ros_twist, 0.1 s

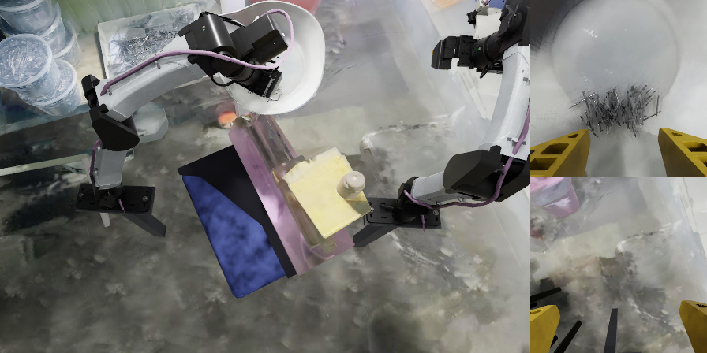R 279 -449 304, 45 -1 -89, -2 -100 0, 94. L 228 7 284, 46 -25 -86, -49 -87 -1, 53. Camera -262 -20 969, 34 1 -94, 5 -100 1

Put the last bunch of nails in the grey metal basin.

right_twist: {linear: {x: 0.000, y: 0.000, z: 0.000}, angular: {x: 0.00, y: 0.00, z: 0.00}}
right_gripper: {position: 0.094}
left_twist: {linear: {x: -0.026, y: 0.036, z: 0.018}, angular: {x: -0.01, y: -0.02, z: -0.03}}
left_gripper: {position: 0.054}
